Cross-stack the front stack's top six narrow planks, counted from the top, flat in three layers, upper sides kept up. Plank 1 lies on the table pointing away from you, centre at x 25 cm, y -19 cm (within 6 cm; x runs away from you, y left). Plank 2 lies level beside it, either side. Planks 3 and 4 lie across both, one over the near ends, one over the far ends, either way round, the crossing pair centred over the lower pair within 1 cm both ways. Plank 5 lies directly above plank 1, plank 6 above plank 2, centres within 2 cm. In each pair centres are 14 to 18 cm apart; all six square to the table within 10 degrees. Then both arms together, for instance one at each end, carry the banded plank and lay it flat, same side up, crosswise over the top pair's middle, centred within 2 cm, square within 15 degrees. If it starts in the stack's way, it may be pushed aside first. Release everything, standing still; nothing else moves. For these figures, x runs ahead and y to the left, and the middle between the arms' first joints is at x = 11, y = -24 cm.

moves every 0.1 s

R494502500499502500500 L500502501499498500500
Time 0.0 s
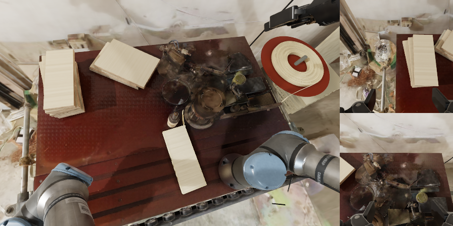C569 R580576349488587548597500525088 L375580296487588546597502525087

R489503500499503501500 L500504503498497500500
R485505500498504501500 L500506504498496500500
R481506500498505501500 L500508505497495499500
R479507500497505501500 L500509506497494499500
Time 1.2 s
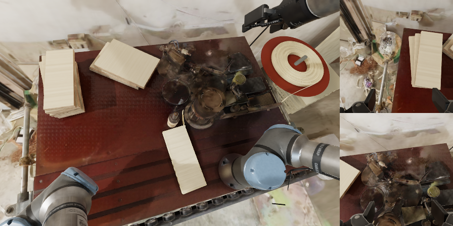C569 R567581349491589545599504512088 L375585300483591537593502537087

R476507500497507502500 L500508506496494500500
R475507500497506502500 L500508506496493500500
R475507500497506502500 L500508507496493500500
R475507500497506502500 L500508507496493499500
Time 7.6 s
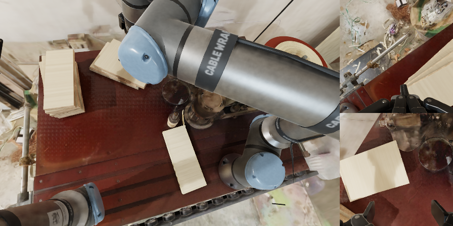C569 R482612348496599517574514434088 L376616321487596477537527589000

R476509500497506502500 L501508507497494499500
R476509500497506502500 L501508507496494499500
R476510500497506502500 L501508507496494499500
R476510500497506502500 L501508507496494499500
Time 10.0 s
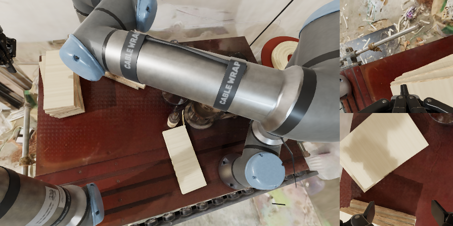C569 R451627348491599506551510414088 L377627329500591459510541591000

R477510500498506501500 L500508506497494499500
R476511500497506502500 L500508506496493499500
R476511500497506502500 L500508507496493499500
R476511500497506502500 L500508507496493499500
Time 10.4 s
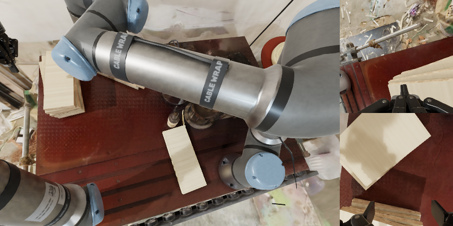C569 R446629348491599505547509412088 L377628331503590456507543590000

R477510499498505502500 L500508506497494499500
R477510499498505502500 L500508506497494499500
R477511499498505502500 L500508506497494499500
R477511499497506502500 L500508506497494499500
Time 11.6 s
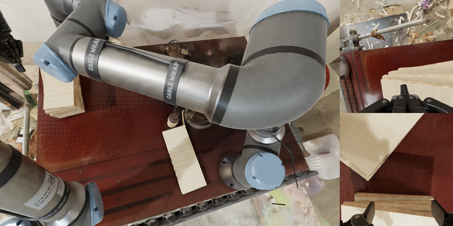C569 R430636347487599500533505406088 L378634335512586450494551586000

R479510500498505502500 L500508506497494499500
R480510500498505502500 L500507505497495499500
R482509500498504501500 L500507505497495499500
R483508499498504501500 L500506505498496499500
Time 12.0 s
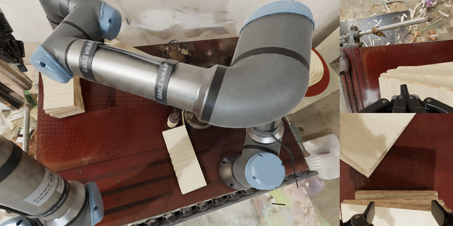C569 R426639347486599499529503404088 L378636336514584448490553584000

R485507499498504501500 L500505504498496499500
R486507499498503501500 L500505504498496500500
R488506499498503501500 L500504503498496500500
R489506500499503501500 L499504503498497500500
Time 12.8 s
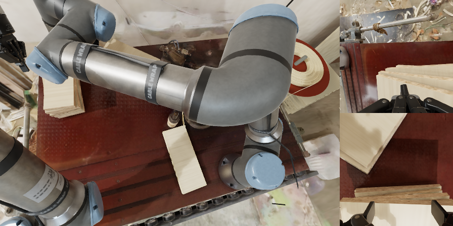C569 R420642347484599498525502403088 L378638337518583447486556582000

R493503499 L500502502499498499500
R493503500499502501500 L500502502
R494503499 L500502502
R494503500 L499502502
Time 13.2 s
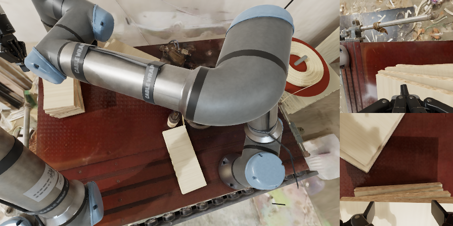C569 R419642347484599497524501403088 L378638338519582446485556581000

R494503500 L499502502
R495503500 L499502501500499500500
R495503499499501500500 L500502501
R495502499 L500502501499498500500
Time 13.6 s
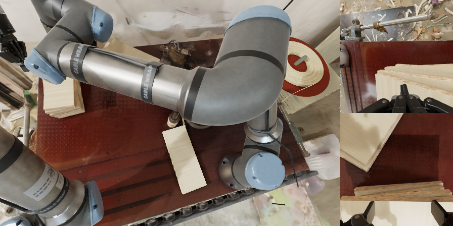C569 R418643347484599497523501403088 L378638338519582446485557581000

R495502499
R495502499
R495502499499501500500 L500501501
R495503499
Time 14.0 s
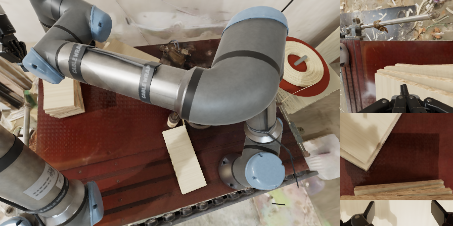C569 R417643347484599497522500402088 L378639338520582446484557580000

R496503499 L500501501
R496502500
R497502500
R498501500
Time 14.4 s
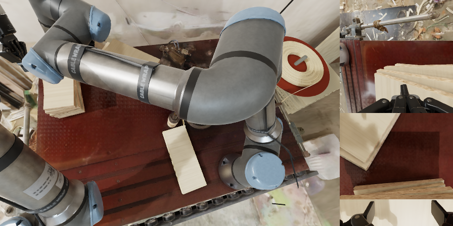C569 R416644347484599496522500402088 L378639339520582446483557580000

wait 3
R498506499500501500500 L501505501
R496512499 L502511502
R495517499 L503516502
R494521500 L504520502
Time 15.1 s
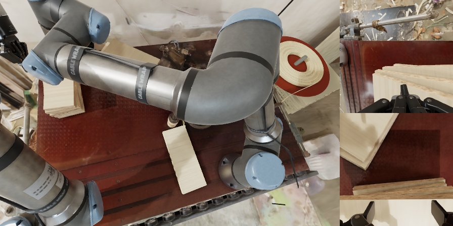C569 R415646347483599496521500402088 L378641339520582446483557580000

R496524500 L503522502
R497525500 L502523501
R499525500 L502524501
R500522500 L501522500
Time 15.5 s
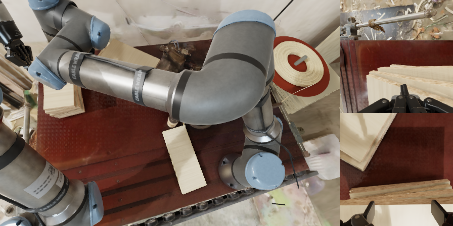C569 R414651347483599496521500402088 L378646340520582446483557580000

R500522500 L502522500
R500523500 L502523499
R500523500 L502523499
R500522500 L502522499
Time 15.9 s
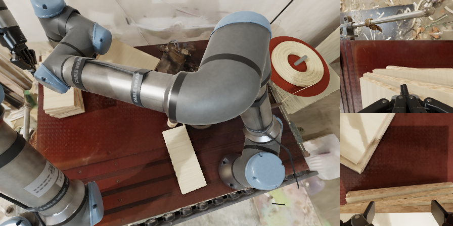C569 R414656347483599496521500402088 L378651340520582446483557580000

R500520500 L502520499
R500518500 L502518500
R499513500 L502513500
R499509500 L503509500
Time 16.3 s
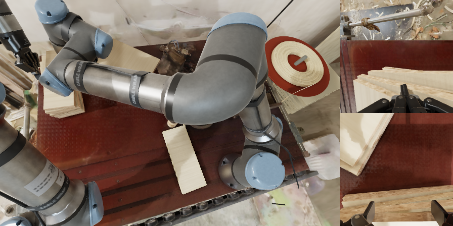C569 R414661347483599496521500402088 L379655340520582446483557580000

R499506499 L503505500
R498503499 L504503500
R498502499 L504502500
R497501499 L504502500
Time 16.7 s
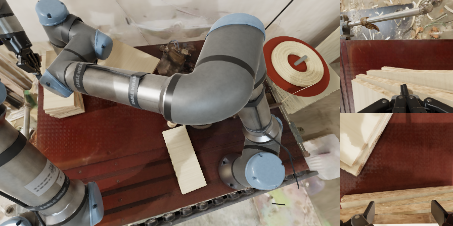C569 R413662347484599496521500402088 L379656340520582446483557580000

R496500499 L505501500
R496500500 L505501500
R495499499 L507501500
R494498498 L507501500
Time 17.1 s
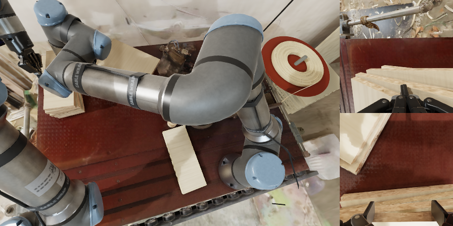C569 R412662347484599496521500402088 L380656340520582446483557580000

R495498498 L506500500
R495497497 L505500500
R494496497 L506499500
R494493497 L506496500
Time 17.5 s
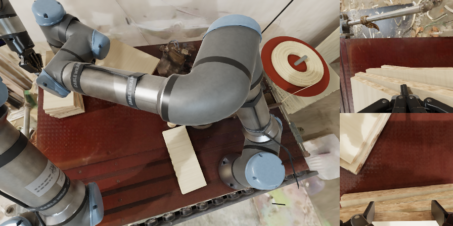C569 R412662347485599496520499402088 L381657340520582446483557580000

R494490497 L506493500
R494484497 L506487500
R494478497 L506481500
R494478497 L506480500
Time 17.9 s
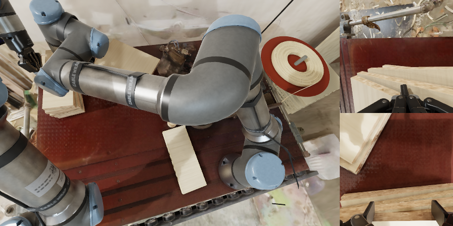C569 R412661347485599496520499402088 L381655340519582446483557580000

R494480497 L506484500
R494484497 L506489501
R494488497 L506493501
R494491497 L506495501
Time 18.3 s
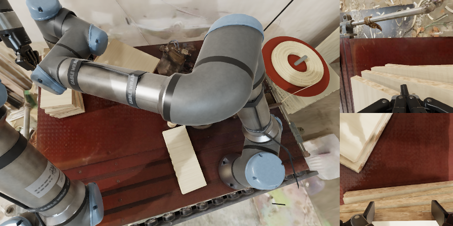C569 R412658347485599496520499402088 L381652340519582446483557580000

R494492497 L506496501
R494492497 L506497500
R494493497 L506497500
R494493497 L506498500
R494493497 L506498500
R494493497 L506498500
R494493497 L506498500
R494493497 L506498500
R494493497 L506498500
R494493497 L506498500
R494494497 L506498500
R498494493 L510498496
R503494489 L514498492
R507494485 L519498488
R511494483 L522499485
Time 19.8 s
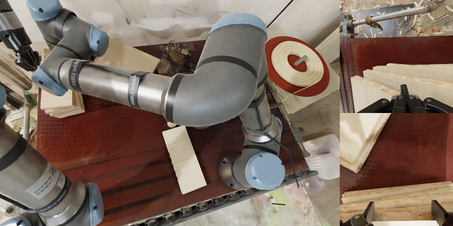C569 R414657345485599496520499402088 L382652338519582446483557580000

R513494481 L524499484
R511494482 L522499485
R511494482 L522498485
R511494482 L522498485
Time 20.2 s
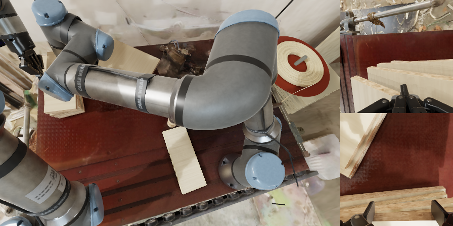C569 R417657342485599496520499402088 L386652335519582446483557580000

R512494482 L523498484
R513494481 L524498483
R513494481 L524499483
R512494482 L523499484
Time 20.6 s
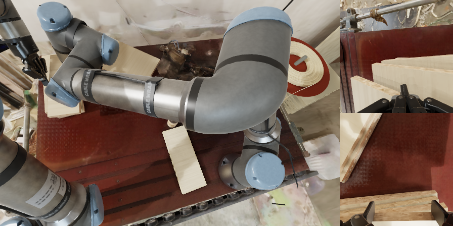C569 R421657338485599496520499402088 L390652331519582446483557580000

R512494482 L523499484
R512494482 L523499484
R512494482 L523499484500499499500
R513495482 L523499483
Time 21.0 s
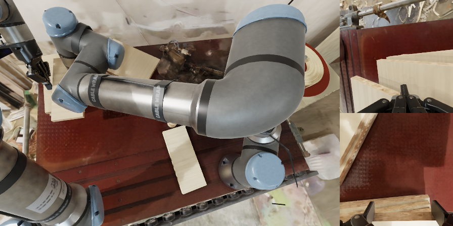C569 R426657334485599496520499402088 L394652327519582446483557580000

R513495481 L524499483
R512495483 L522499485
R512495483 L523499484
R512495483 L523499484
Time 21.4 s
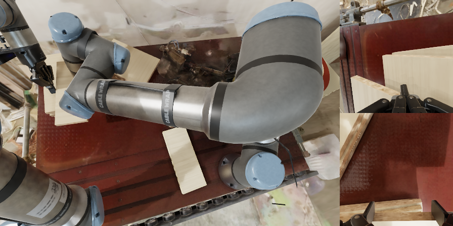C569 R430657330485599496520499402088 L398652323520582446483557580000

R512495482 L523499484
R513495482 L523499483
R513495481 L524499483
R512495483 L522499484
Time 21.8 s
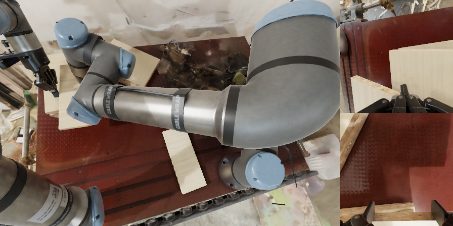C569 R434657326485599496520499402088 L402652319520582446483557580000

R512495483 L523499484
R512495483 L523499484
R513495482 L523499483
R513496482 L523499483
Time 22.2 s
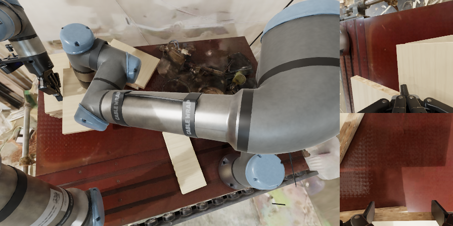C569 R438657322485599496520499402088 L406652315519582446483557580000

R513496482500499502500 L524499483
R512496483 L522499484
R512496483 L522500484
R512496483 L522500484
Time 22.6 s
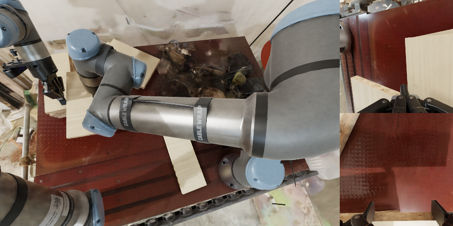C569 R442657318485599496521499402088 L410652311519582446483557580000

R513497482 L523500483500499499500
R513497482 L523501483
R514497482 L524501483
R512497483 L522501484
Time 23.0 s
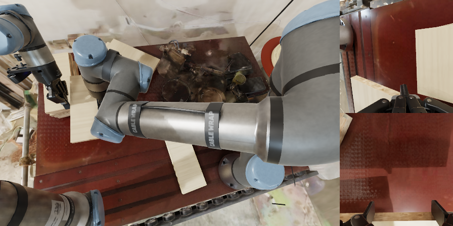C569 R445657315485599496521499402088 L414652308520582446482557580000

R512497483 L522501484
R512498483 L522502484
R512498483 L522502484
R513499482 L523503484
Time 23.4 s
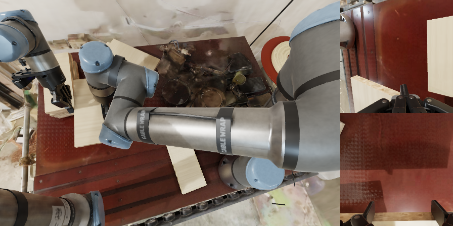C569 R449658311485599496521499402088 L418653304520582446482558580000

R513499482501499502500 L523503483
R512499484 L522503485
R512500484 L521503485
R512501484 L521504485
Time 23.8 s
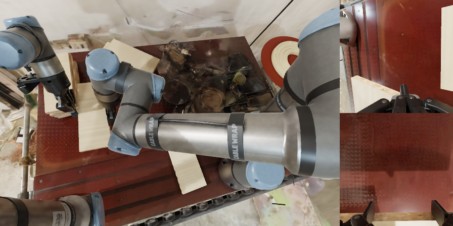C569 R454659307485599496521500402088 L423654300520582446482558580000

R512502483 L522505484
R512502482 L522506484
R513503482 L522506483501499499500
R511502484 L521505485
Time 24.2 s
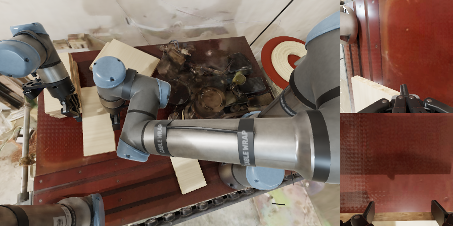C569 R458661303485599497521500402088 L426655296520582446482558580000

R511502484 L521506485
R511502484 L521506485
R512503484 L521507485
R512503483 L522507484
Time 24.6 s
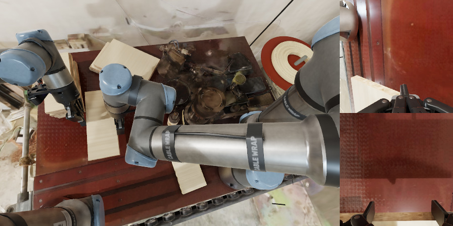C569 R462662300485599497521500402088 L430657292520582446482557580000

R512504483 L522507484
R511503484 L521506485
R511503484 L521507485
R511503484 L521507485
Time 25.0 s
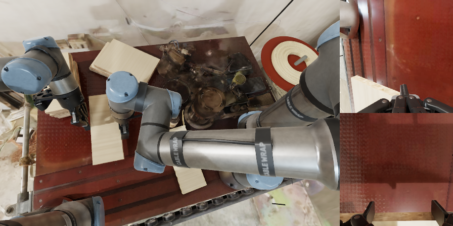C569 R465664296485599497521500402088 L434659289520582446482557580000

R511504484500499503500 L521507485
R512504484 L522508485500499499500
R512504483 L522508485
R511503485 L520507486
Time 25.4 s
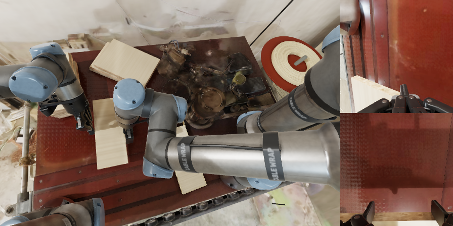C569 R469666293485599496522500402088 L437661285520582446482557580000

R511503484 L520507486
R511504484 L520507486
R511504484 L521507485
R511505483 L521508485
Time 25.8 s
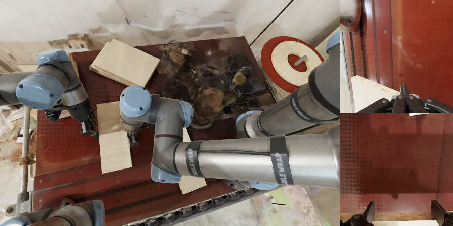C569 R473668289485599496522500402088 L442663281520582446481557580000

R512505483 L521508485
R510504484 L520507486
R511504484 L520507486
R511504484 L520507486
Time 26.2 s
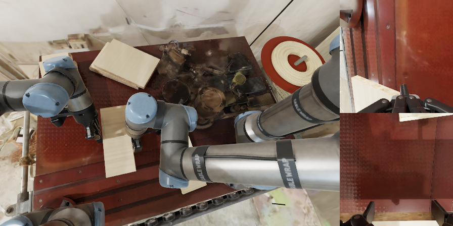C569 R477670285485599496522500402088 L445665278520582446481557580000

R511504484 L521508486
R512505484 L521508485
R512505483 L522508485
R510504485 L520507486
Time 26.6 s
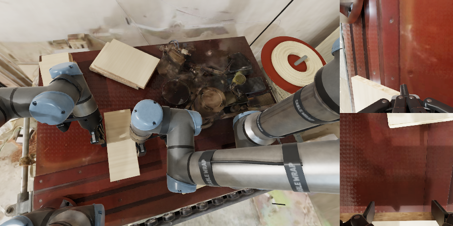C569 R481672281485599497522500402088 L449667274520582446481557580000

R510504485 L520507486
R511504484500499502500 L520508486500498499500
R511505484 L521508486
R512505484 L521508485
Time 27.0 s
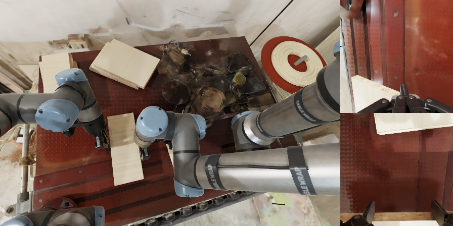C569 R484674278485599497522500403088 L453669270520582446481558579000

R512505483 L522508485
R510504485 L520507487
R510504484 L520507487
R510504484 L520508487
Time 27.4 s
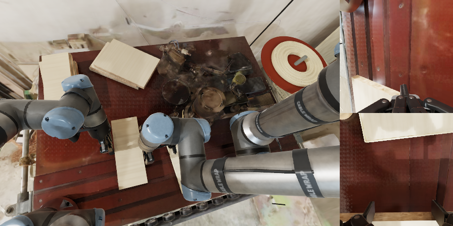C569 R488676275485599497523500403088 L456671267521581446480558579000

R511505484 L520508486
R511505483 L521508486
R511505483 L521508486
R510504484 L520507487
